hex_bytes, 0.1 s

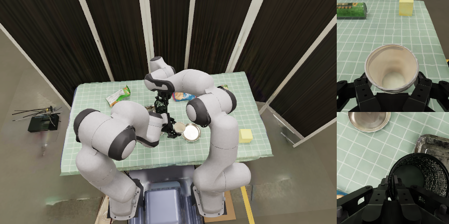R -22 1094 710, 17 94 -30, -87 0 -49, 6. L 57 1110 519, 76 64 10, 13 1 -99, 64. Camera 1234, -1 86 50, 100 1 0

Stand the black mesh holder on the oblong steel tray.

7C58AD7F07F180A810FEA8657F18847E67F88163F4
